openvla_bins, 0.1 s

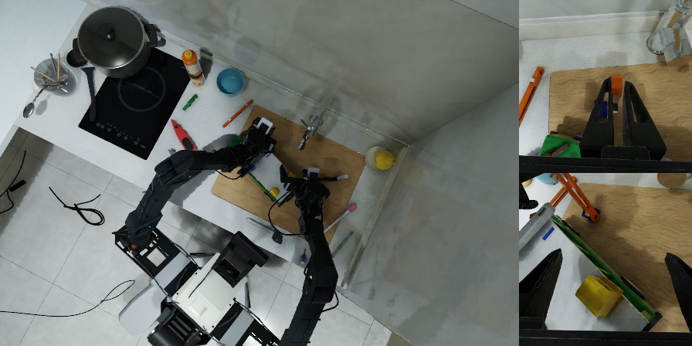R 124 -13 1341, -20 -75 63, 92 8 39, 92. L 39 -161 1348, 48 -61 63, 83 55 -10, 8. Camera 1458, 1 -16 -99

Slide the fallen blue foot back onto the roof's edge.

128 128 128 128 128 128 254 123 126 129 128 127 125 0
